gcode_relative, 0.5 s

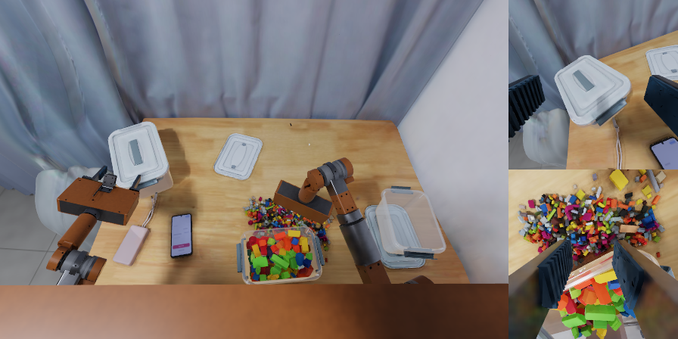R 398 -136 177, 16 0 -99, -43 -90 -7, 34. L 460 400 313, 93 2 -37, -11 -94 -33, 88. Base. Camera 64 -2 920, 56 0 -83, 0 -100 0

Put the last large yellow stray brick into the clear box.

T1 G91 G1 X22.2 Y-19.0 Z9.8 A-0.2 B-1.8 C0.9 S33.5
